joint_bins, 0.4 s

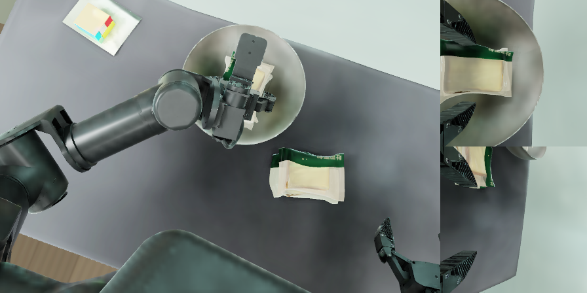R joints 63 -23 -22 -134 -26 17 7, 259 -345 183, 79 12 -60, 16 -99 1, 105. L joints -20 25 -44 -105 87 40 75, 420 74 130, 47 2 -88, 3 -100 0, 96. Camera 155 31 947, 15 5 -99, 34 -94 0

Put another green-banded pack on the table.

128 128 128 128 128 128 128 255 124 123 124 148 116 123 113 214
